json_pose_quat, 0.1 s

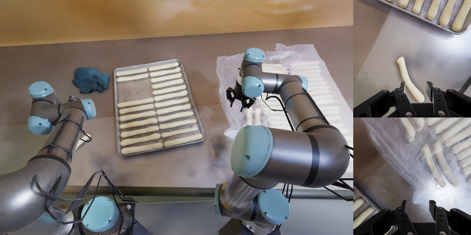R 473 -279 179, -5 2 -100, -58 -82 1, 50. L 379 529 153, -2 4 -100, -85 -53 0, 46. Camera -162 19 1040, 56 0 -83, -4 -100 -3
{"right": {"position": [0.473, -0.279, 0.179], "rotation": [0.003, -0.953, 0.303, 0.027], "gripper": 0.050}, "left": {"position": [0.379, 0.529, 0.153], "rotation": [0.013, -0.875, 0.484, 0.021], "gripper": 0.046}}

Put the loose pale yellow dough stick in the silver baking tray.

{"right": {"position": [0.489, -0.260, 0.133], "rotation": [-0.028, -0.996, 0.088, 0.009]}, "left": {"position": [0.378, 0.559, 0.087], "rotation": [0.001, -0.951, 0.310, 0.004]}}
